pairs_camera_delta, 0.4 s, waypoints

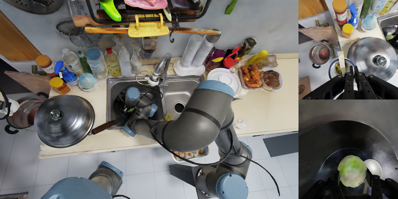R -147 55 1022, -20 26 94, 60 -73 33, 62. L -566 20 539, -3 12 99, 98 18 1, 7. Camera 863, 8 -39 -92

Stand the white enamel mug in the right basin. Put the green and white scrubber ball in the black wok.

R: position x=-1 y=+0 z=+4 rotation rx=+0.0 ry=-0.1 rz=+0.0 grip=-34 | L: position x=+0 y=+0 z=+0 grip=-7
